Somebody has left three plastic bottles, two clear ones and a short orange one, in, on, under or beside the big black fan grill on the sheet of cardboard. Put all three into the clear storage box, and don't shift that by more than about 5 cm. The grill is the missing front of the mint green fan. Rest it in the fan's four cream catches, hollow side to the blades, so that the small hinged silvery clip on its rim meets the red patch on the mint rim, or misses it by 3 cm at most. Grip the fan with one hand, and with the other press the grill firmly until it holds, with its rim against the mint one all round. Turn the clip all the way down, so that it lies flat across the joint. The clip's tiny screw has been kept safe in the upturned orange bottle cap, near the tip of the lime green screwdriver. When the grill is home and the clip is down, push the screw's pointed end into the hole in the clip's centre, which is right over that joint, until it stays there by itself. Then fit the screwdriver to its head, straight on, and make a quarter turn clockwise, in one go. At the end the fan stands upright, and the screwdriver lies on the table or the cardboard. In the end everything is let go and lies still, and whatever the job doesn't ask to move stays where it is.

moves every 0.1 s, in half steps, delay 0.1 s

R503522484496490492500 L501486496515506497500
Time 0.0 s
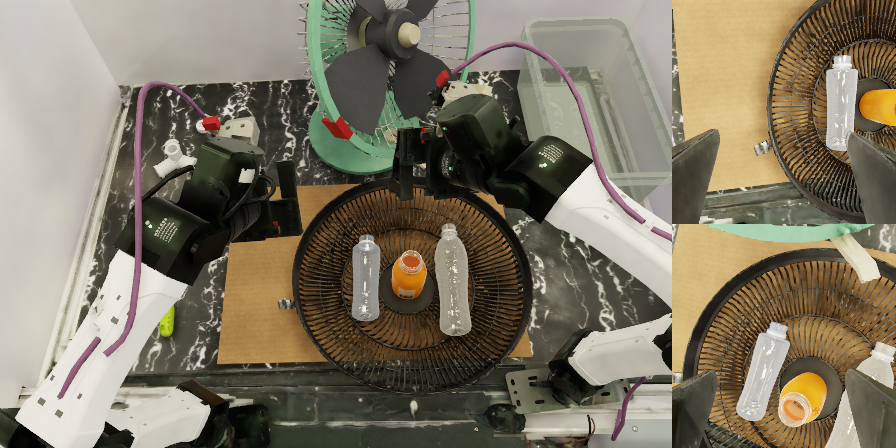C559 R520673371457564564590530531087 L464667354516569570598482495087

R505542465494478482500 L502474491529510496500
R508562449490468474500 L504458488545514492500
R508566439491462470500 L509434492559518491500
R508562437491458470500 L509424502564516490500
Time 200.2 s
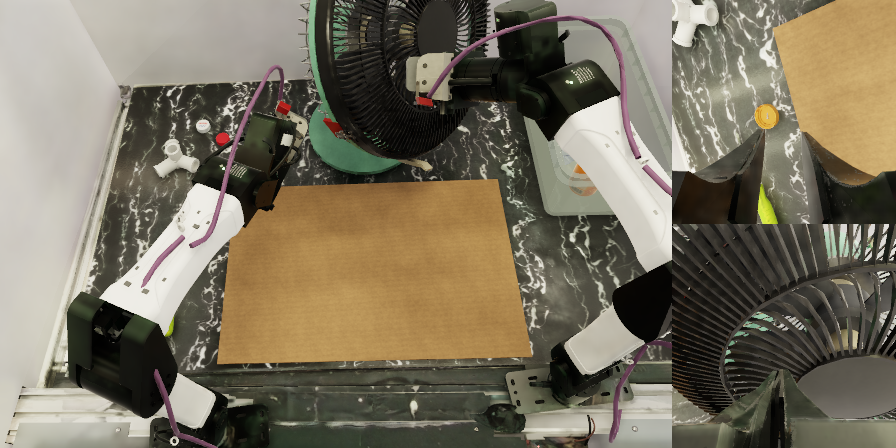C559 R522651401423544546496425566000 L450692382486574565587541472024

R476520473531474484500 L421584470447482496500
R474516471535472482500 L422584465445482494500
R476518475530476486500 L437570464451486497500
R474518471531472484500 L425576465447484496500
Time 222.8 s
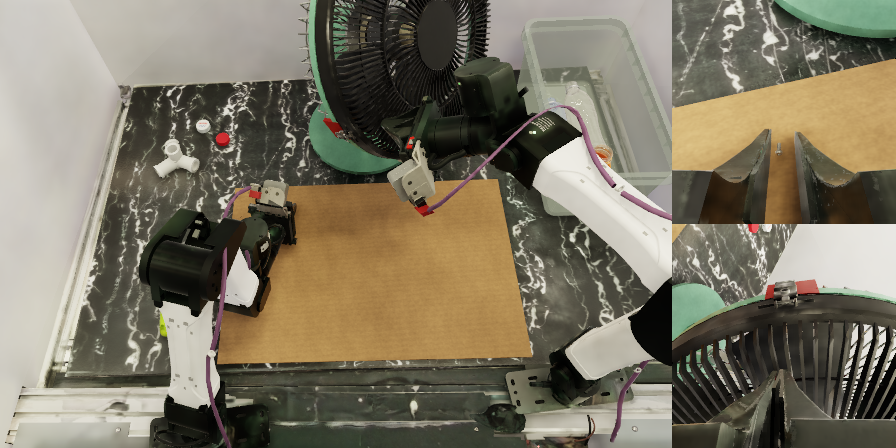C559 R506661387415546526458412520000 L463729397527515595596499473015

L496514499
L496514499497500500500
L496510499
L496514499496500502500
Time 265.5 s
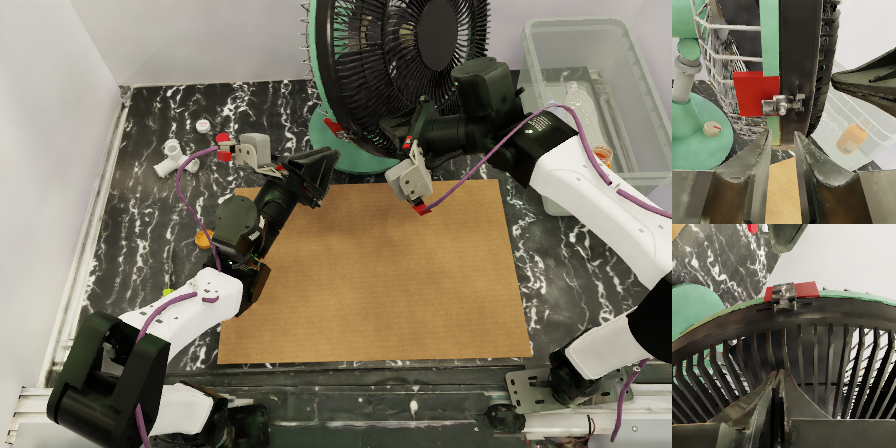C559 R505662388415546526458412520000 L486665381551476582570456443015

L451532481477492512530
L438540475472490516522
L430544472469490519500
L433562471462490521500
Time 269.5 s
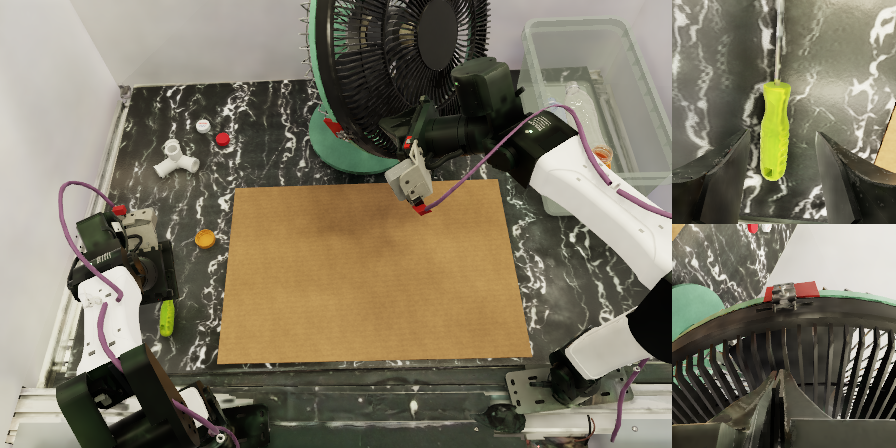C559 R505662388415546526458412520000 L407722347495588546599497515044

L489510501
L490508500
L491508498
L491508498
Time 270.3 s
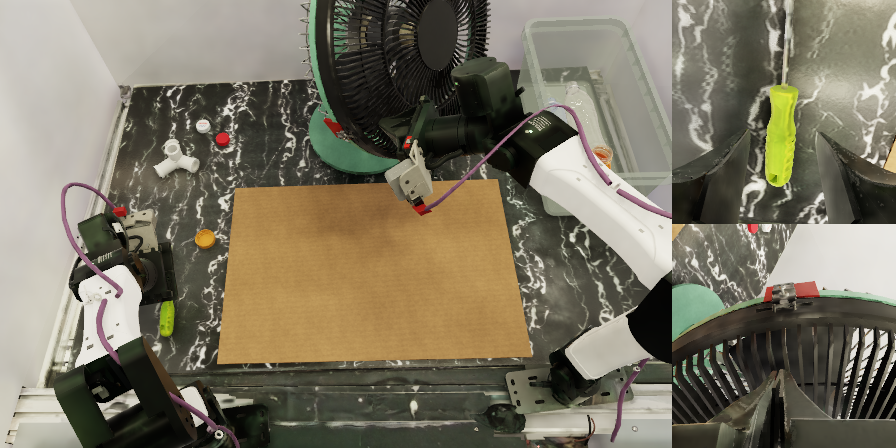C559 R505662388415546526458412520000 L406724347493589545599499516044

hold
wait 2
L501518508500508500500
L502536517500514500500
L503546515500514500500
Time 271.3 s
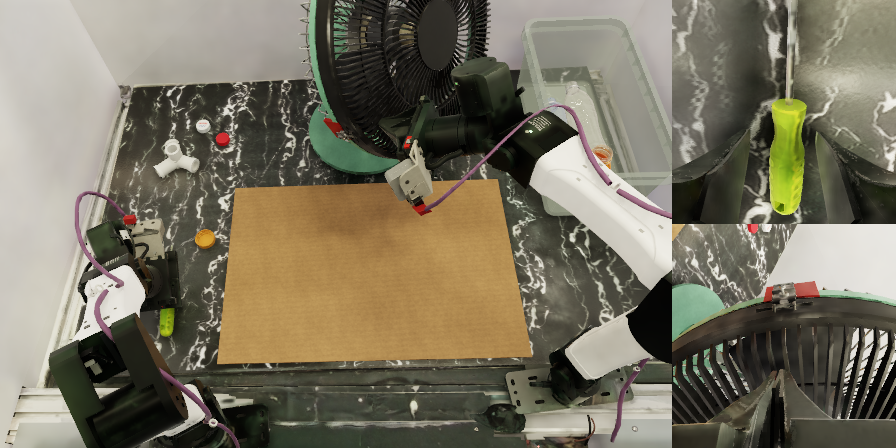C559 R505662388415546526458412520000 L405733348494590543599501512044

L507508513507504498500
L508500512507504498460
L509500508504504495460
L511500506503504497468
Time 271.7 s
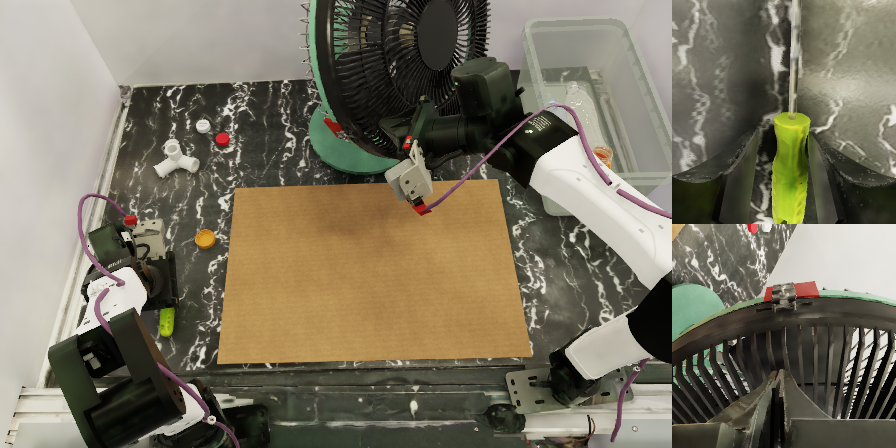C559 R505662388415546526458412520000 L404734349494589545599501511019

L510500503501504496481
L510500503501504496481
L510500503501504496481
L510484503
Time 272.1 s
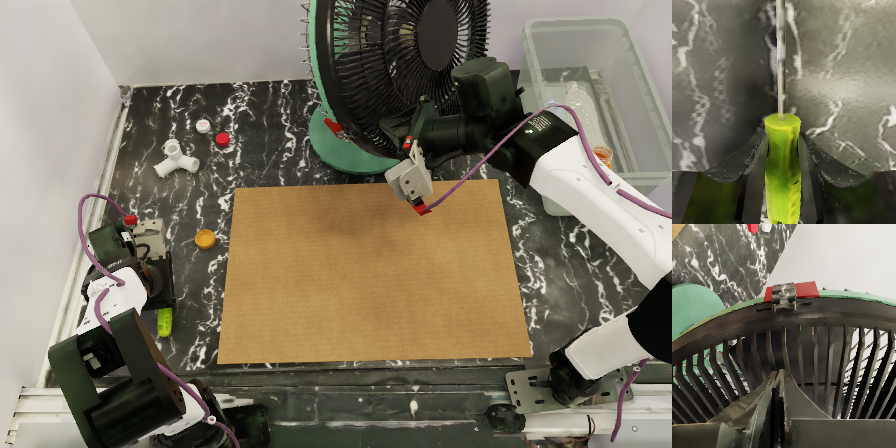C559 R505662388415546526458412520000 L405734349494589545599501511020

L507466501
L504450501
L502434501
L497438507
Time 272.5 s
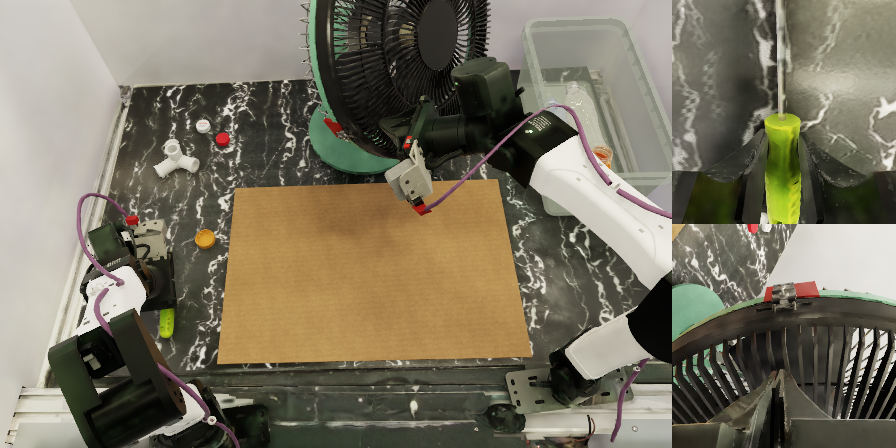C559 R505662388415546526458412520000 L406732348497590544599498510020

L497450507505498504490
L497468503
L497476500
L495476506
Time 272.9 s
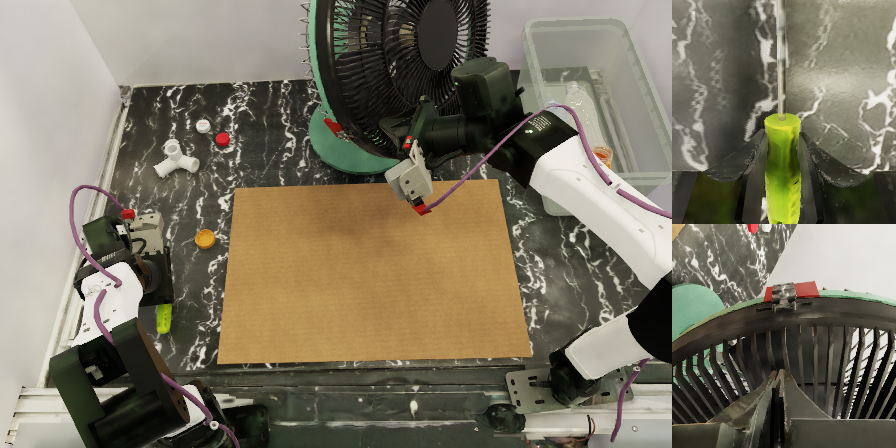C559 R505662388415546526458412520000 L406729348498590544600498510020

L494474508
L492476509505498504490
L494480508
L495490503
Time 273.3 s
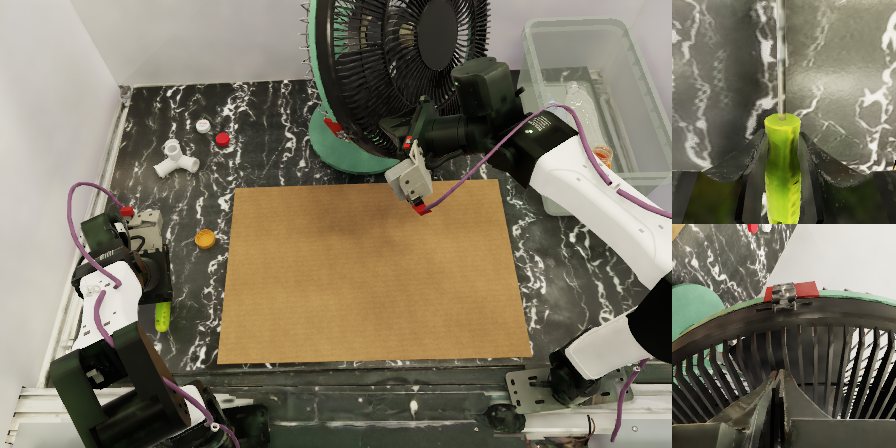C559 R505662388415546526458412520000 L406725350497589546600499509020

hold
L497504497
L497502497
hold
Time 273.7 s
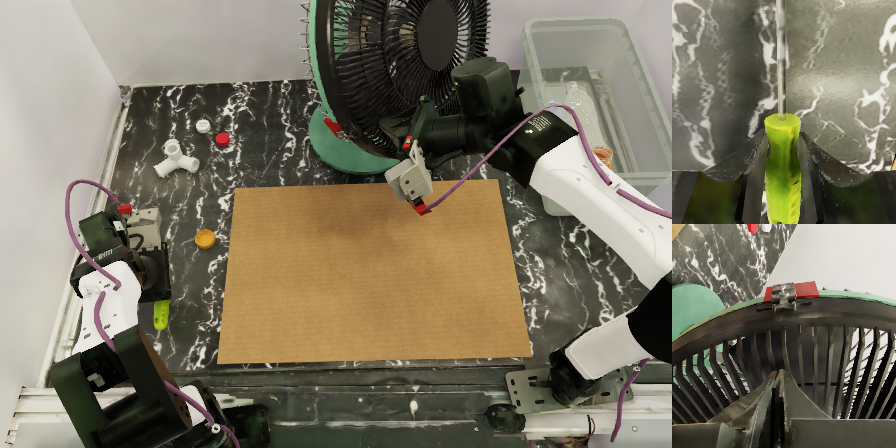C559 R505662388415546526458412520000 L406725349496589546600499510020

hold
L519494521500504500490
L540486540500508500490
L546484548500510500490
L551486552500510497490
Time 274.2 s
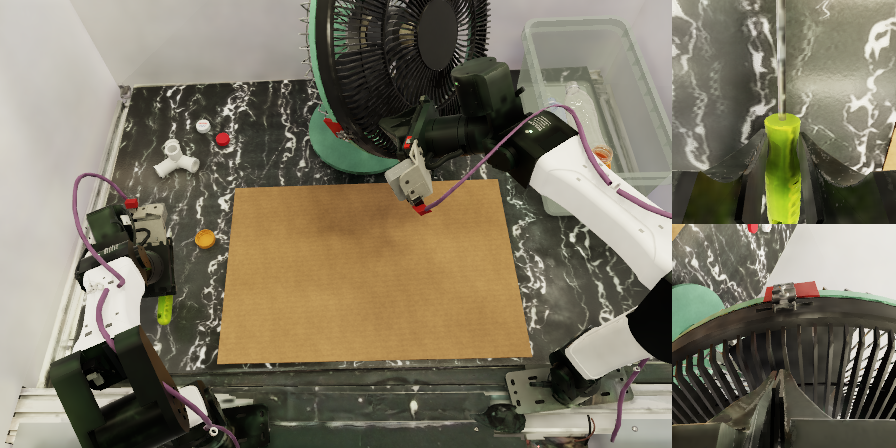C559 R505662388415546526458412520000 L411723354498588547600500504020

L551490549497506497490
L546494542497504497490
L553496548498506499490
L555498553498506499490
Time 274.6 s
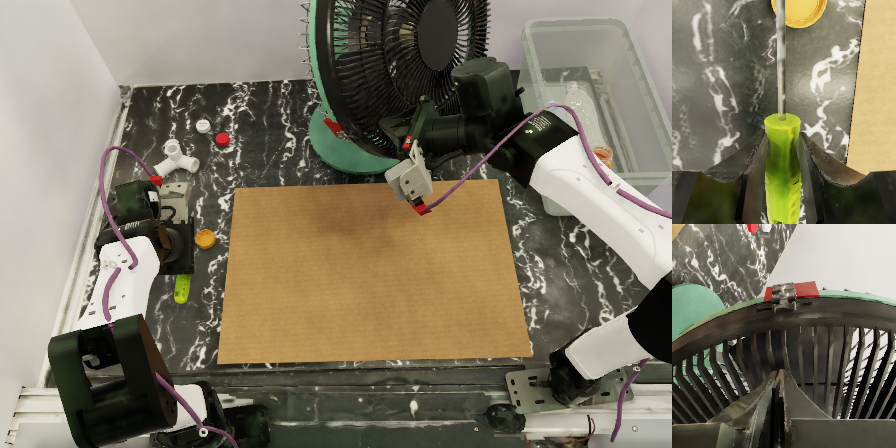C559 R505662388415546526458412520000 L419720362502588547600499498020

L552500553497506500490
L556502561497506500490
L558506562500506500490
L558508562500506500490
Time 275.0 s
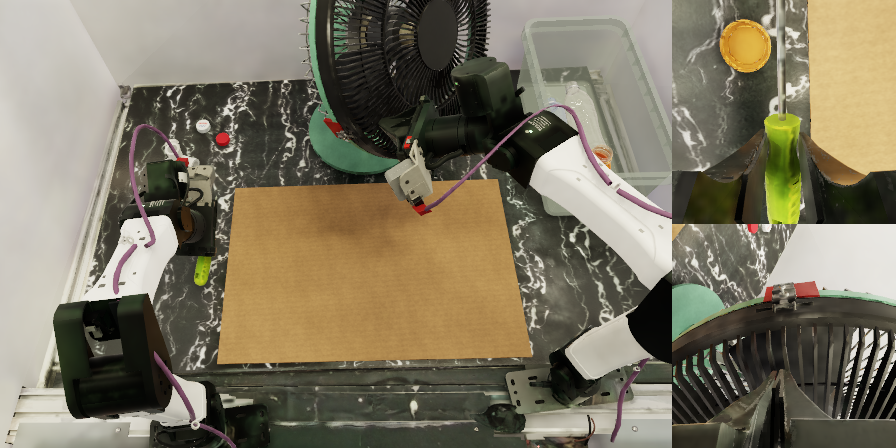C559 R505662388415546526458412520000 L428720371504589546600499492020

L559508563500506500490
L559506571503506500490
L559502573503506500490
L560504572503506500490
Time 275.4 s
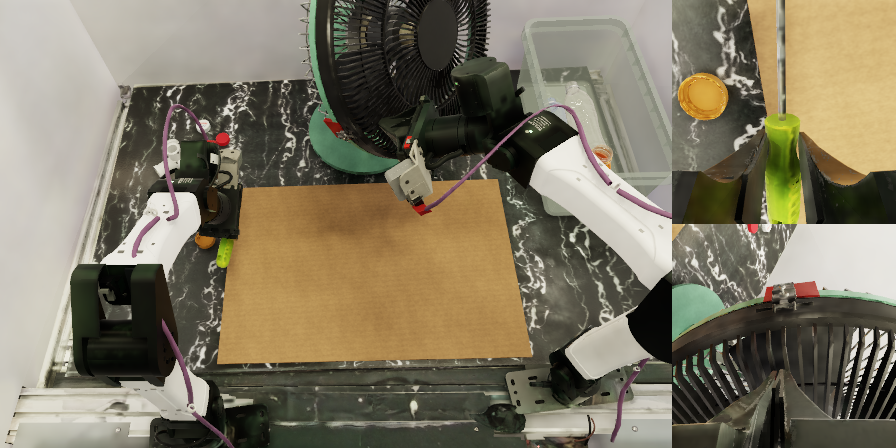C559 R505662388415546526458412520000 L438720380507589545599499486020

L563506572503506500490
L561508568502508501490
L561510565502508501490
L561510565499508502490
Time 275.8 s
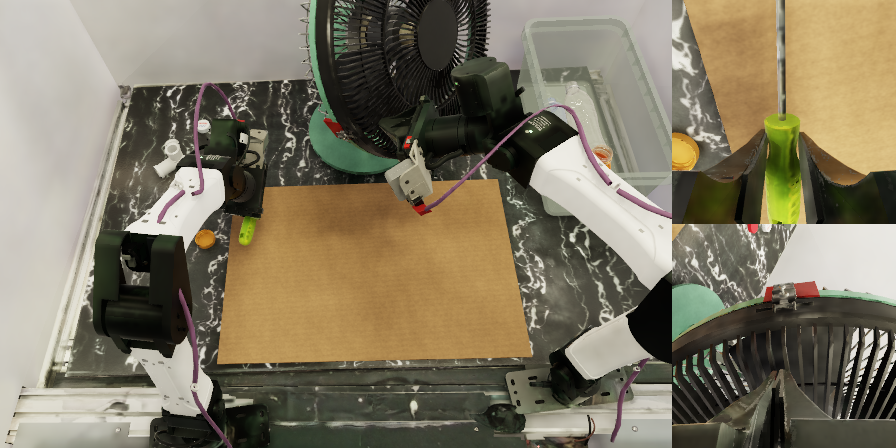C559 R505662388415546526458412520000 L449720391510588546598499481020

L556512558499508502490
L551522552499506502490
L543534542496506502490
L525548523
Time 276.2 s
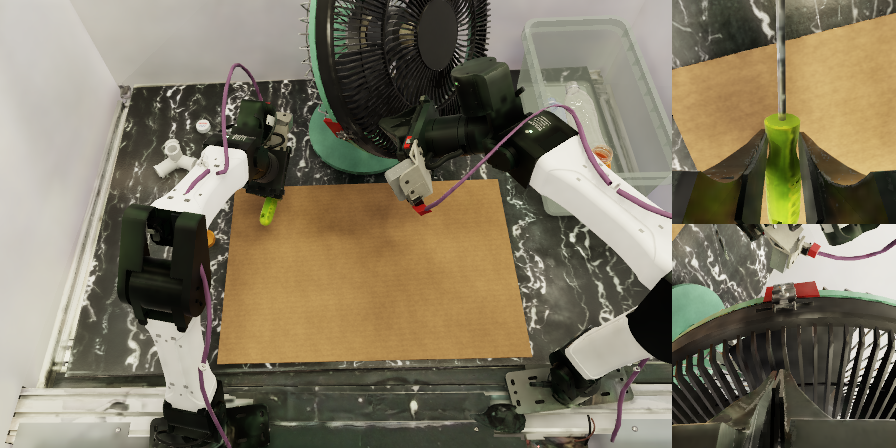C559 R505662388415546526458412520000 L458721400513588546597499476020

L511556514
L500552503
L499546504
L497546503
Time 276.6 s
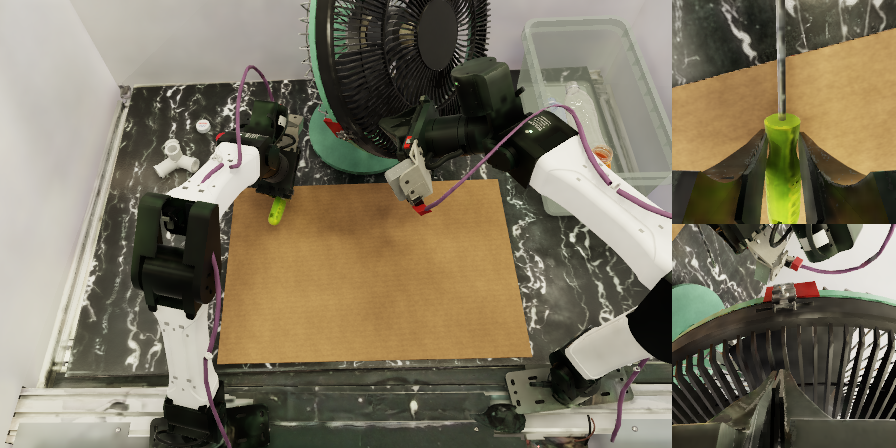C559 R505662388415546526458412520000 L460726402513588545597499475020

L496550499
L497544497
L497536497
L497528497500500503521
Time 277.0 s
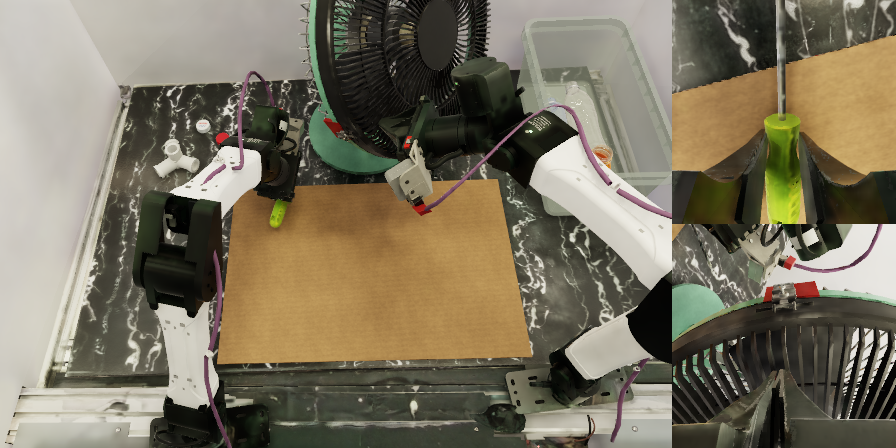C559 R505662388415546526458412520000 L460729402513588545597499475020

L497526497500498503521
L497526495499500502520
L495528493
L496526492
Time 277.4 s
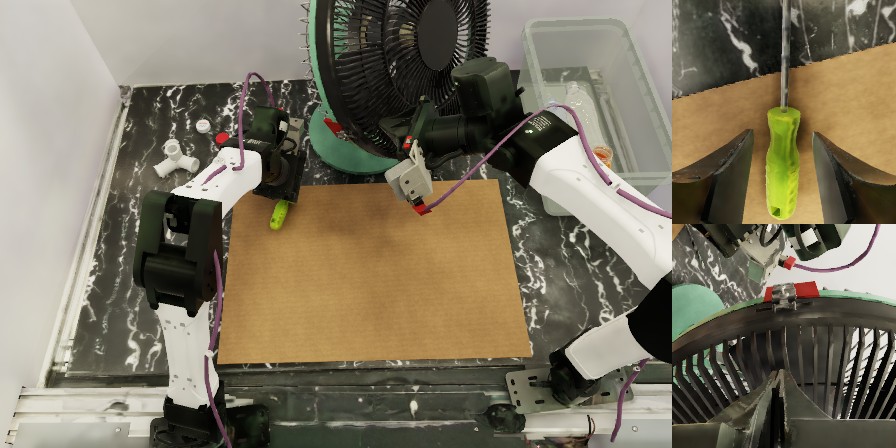C559 R505662388415546526458412520000 L460730402512588546597499475040

L497518495
L500512497
L498490499510498498500
L500472500521498496500
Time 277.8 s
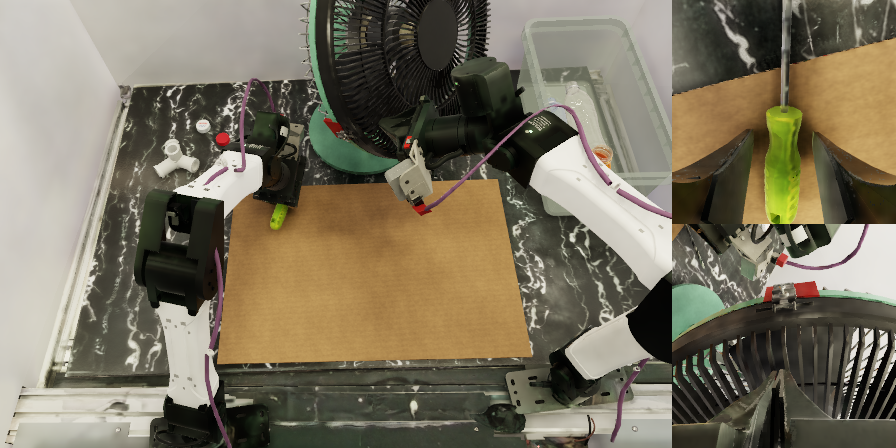C559 R505662388415546526458412520000 L460733402512588545597499475040

L500460500532496492500
L500450500538496492500
L500448503544496490500
L503446513551498488500
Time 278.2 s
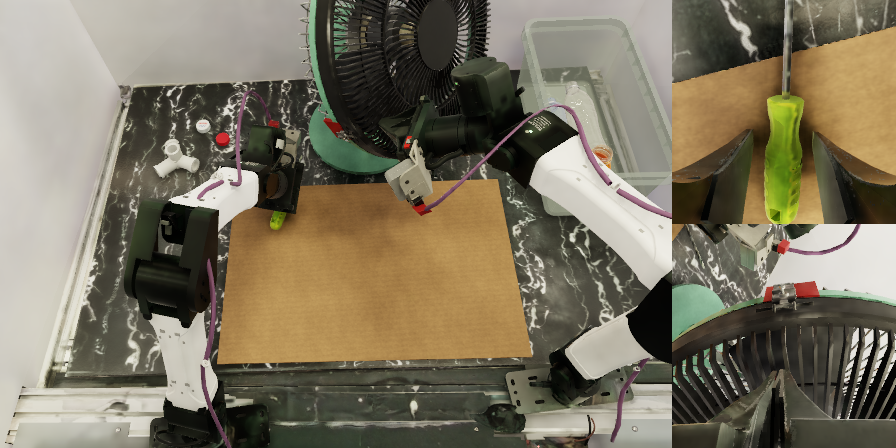C559 R505662388415546526458412520000 L459732399514582555597500477040

L505444519557498487500
L508444525560500487500
L507442526561500485500
L507442526562500484500
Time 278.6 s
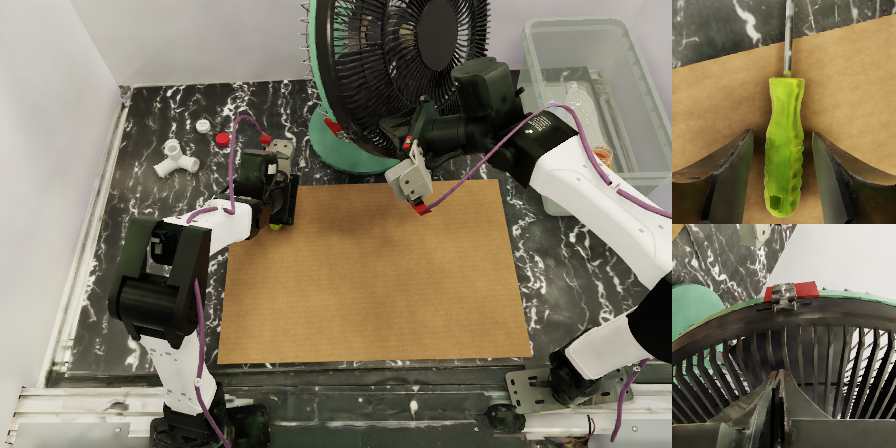C559 R505662388415546526458412520000 L458732397517569571597500477040

L507442526564500485500
L507442526564500485500
L508442525564500485500
L507442523564500485500
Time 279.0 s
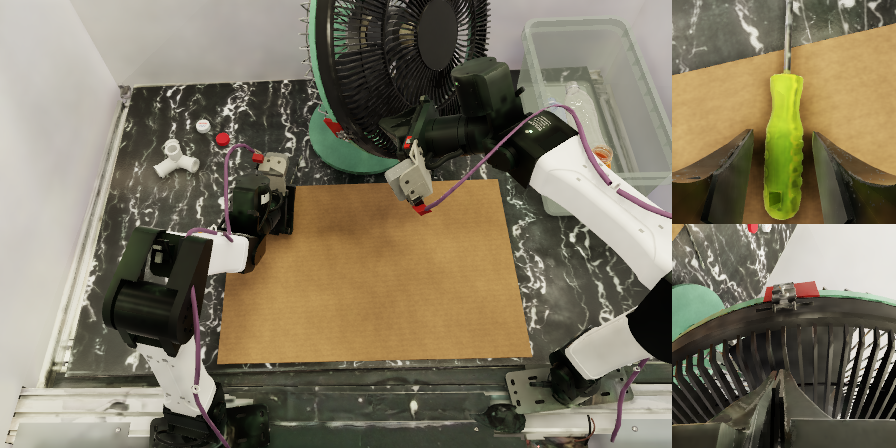C559 R505662388415546526458412520000 L458731396520550584597500477040

L507446526561500485500
L507452526557500487500
L508458525548500488500
L506464521540500489500
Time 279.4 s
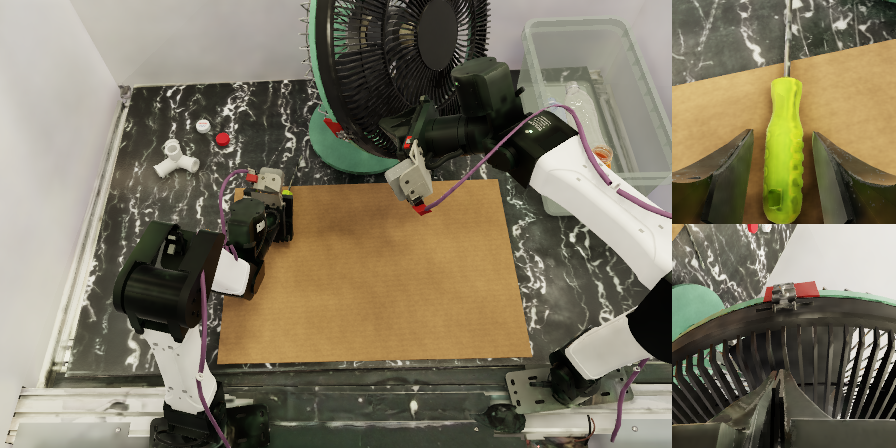C559 R505662388415546526458412520000 L458730397522530593597500477040

L506470518533500491500
L504470514525500495500
L504470511519500495500
L504470508513500497500
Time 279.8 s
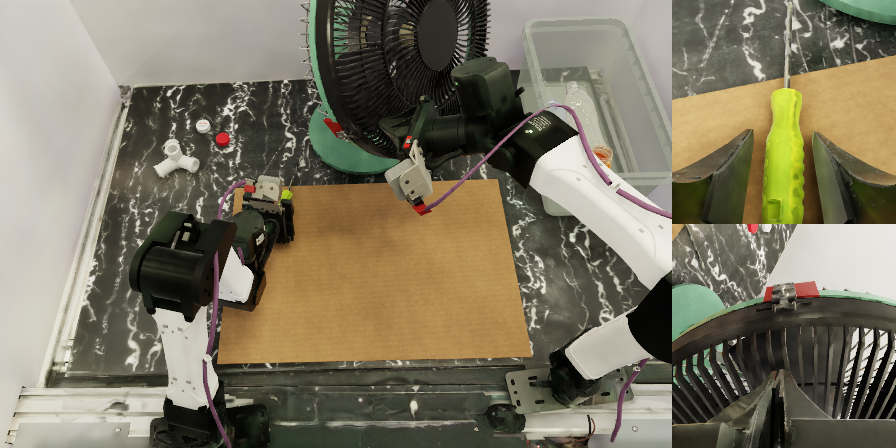C559 R505662388415546526458412520000 L459730398523521595597500477040

L504474508510500498500
L502480507507500498500
L502480507507500498500
L502480507507500498500
